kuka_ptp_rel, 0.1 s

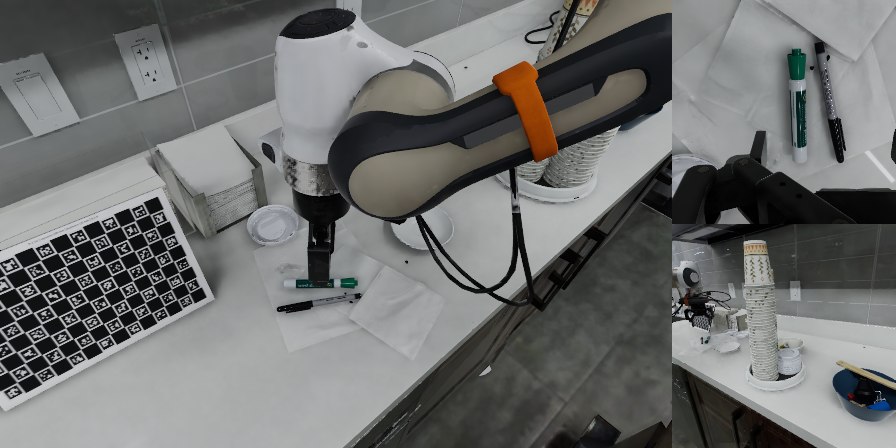R joints 20 30 15 -94 -9 123 -11, 574 366 100, -1 0 -100, -75 66 1, 87. Camera 274 586 591, 52 -42 -74, -62 -78 1

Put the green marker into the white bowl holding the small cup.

PTP_REL {A1 0.01, A2 -0.05, A3 -0.01, A4 -0.09, A5 0.02, A6 -0.01, A7 0.07}
